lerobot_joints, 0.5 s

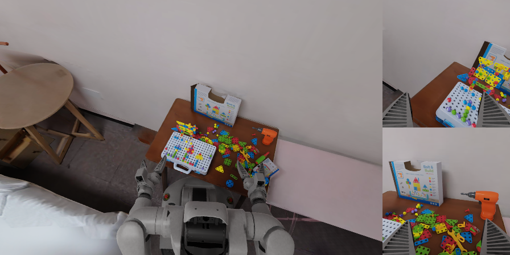R joints -143 5 8 -166 5 -24 6, 360 -261 193, 94 0 -35, -1 -100 -1, 119. L joints 141 -18 -10 -168 -18 31 -11, 354 264 190, 93 0 -36, 12 -94 31, 119. Camera -106 44 1260, 54 2 -84, 5 -100 1
{"right_j1.pos": -142.8, "right_j2.pos": 4.5, "right_j3.pos": 8.5, "right_j4.pos": -166.2, "right_j5.pos": 5.1, "right_j6.pos": -23.8, "right_j7.pos": 6.4, "right_grip.pos": 99, "left_j1.pos": 141.5, "left_j2.pos": -17.5, "left_j3.pos": -10.5, "left_j4.pos": -167.9, "left_j5.pos": -17.8, "left_j6.pos": 30.6, "left_j7.pos": -11.4, "left_grip.pos": 99}

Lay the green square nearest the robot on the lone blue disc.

{"right_j1.pos": -130.4, "right_j2.pos": -7.3, "right_j3.pos": 30.8, "right_j4.pos": -157.0, "right_j5.pos": 15.8, "right_j6.pos": -26.3, "right_j7.pos": 28.7, "right_grip.pos": 45, "left_j1.pos": 141.5, "left_j2.pos": -17.5, "left_j3.pos": -10.5, "left_j4.pos": -167.9, "left_j5.pos": -17.8, "left_j6.pos": 30.6, "left_j7.pos": -11.4, "left_grip.pos": 99}
